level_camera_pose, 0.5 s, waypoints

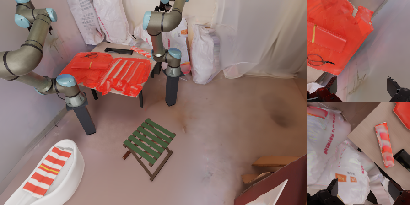R 60 558 1710, -22 91 36, -88 -3 -47, 87. L -846 537 1255, -19 89 41, -90 0 -43, 88. Camera 1372, 0 72 70, 100 1 0
R515639677478591536412497453087 L289634564481589541410500457088

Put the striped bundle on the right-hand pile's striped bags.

R479690688490599506426497433087
